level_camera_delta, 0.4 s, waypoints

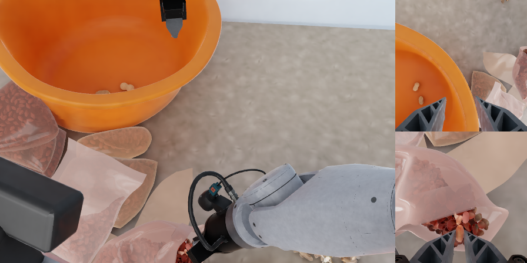R 1 780 279, -46 88 11, 69 27 67, 7. L -43 502 533, 0 100 0, 10 0 -100, 28. Camera 856, 0 83 55, 100 0 0

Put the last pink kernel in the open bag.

R489519502500500500493 L500500500500500500501
